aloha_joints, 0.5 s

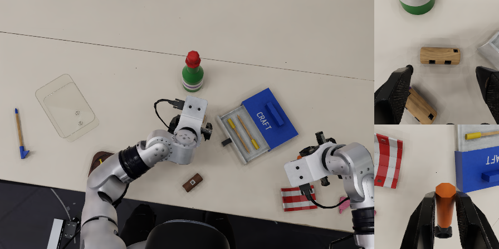R joints -47 -88 34 -2 8 -17 79, 267 -233 122, 15 22 -96, 84 49 24, 19. L joints -54 22 -40 -1 -104 45 78, 337 24 47, 58 -9 -81, -14 -99 1, 65. Camera 88 7 970, 25 3 -97, 14 -99 0
[-0.937, 0.383, -0.698, -0.013, -1.812, 0.788, 1.362, 0.80, -0.819, -1.537, 0.590, -0.029, 0.146, -0.302, 1.384, 0.23]

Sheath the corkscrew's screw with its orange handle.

[-0.900, 0.329, -0.626, -0.009, -1.768, 0.856, 1.375, 0.81, -0.857, -1.536, 0.720, -0.122, -0.227, -0.278, 1.402, 0.00]
